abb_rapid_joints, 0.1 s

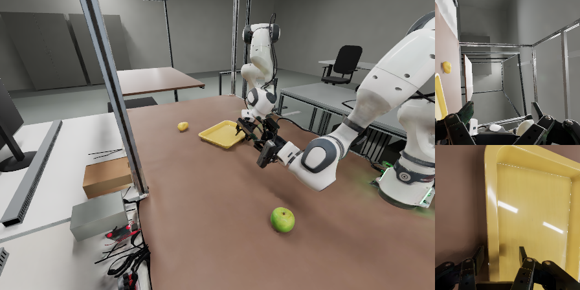R joints 51 24 2 -129 -39 131 62, 335 -214 25, 21 -47 -86, 35 -78 52, 53. L joints 7 28 -24 -131 -117 95 76, 497 128 283, 17 -94 29, -5 29 96, 84. Camera 964 732 624, -38 -78 -50, -90 44 -1
T_ROB_R: MoveAbsJ [50.6,24.2,2.4,-129.0,-38.7,130.8,62.4], vmax, fine, tool0;
T_ROB_R: g_MoveTo 52.6;
T_ROB_L: MoveAbsJ [6.9,27.6,-24.4,-130.9,-116.8,95.0,75.6], vmax, fine, tool0;
T_ROB_L: g_MoveTo 84.2;

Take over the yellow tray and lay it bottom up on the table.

T_ROB_R: MoveAbsJ [49.9,23.4,2.4,-130.7,-38.8,133.0,62.4], vmax, fine, tool0;
T_ROB_R: g_MoveTo 10.8;
